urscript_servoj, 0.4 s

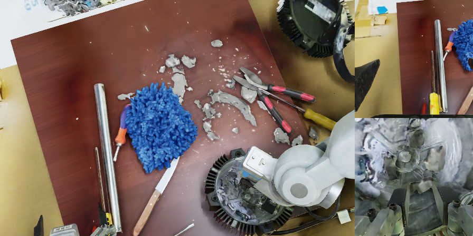R joints -3 50 -99 106 103 -22 44, 212 -158 39, 4 2 -100, 61 -79 1, 28. L joints 114 -74 -30 -123 -10 14 -2, 308 213 209, 82 -12 -57, -15 -99 -1, 101. Camera 121 82 1194, 27 -11 -96, -37 -93 0
servoj([-0.0484, 0.8645, -1.7199, 1.8563, 1.7909, -0.3778, 0.7637]) # right
rq_move(184) # right
servoj([1.9926, -1.2875, -0.5214, -2.1426, -0.1728, 0.2468, -0.0283]) # left
rq_move(0) # left

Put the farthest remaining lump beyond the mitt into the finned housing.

servoj([-0.0484, 0.8627, -1.7212, 1.8572, 1.7873, -0.3759, 0.7618]) # right
rq_move(152) # right
